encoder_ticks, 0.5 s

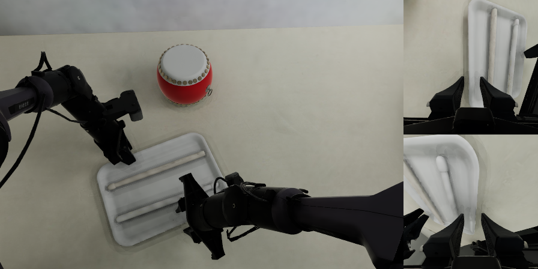R joints 51 108 -48 54 10 68, 174 41 38, 10 46 -88, -86 -41 -31, 36. L joints -9 117 -71 -28 60 75, 322 183 36, -19 -39 -90, -86 -37 34, 35. Camera 17 6 706, 47 1 -88, 2 -100 0
2623,3274,1501,2668,2165,2820,36,1950,3382,1241,1732,2729,2904,35

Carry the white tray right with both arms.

2623,3274,1502,2672,2163,2817,36,1956,3390,1242,1730,2758,2881,36
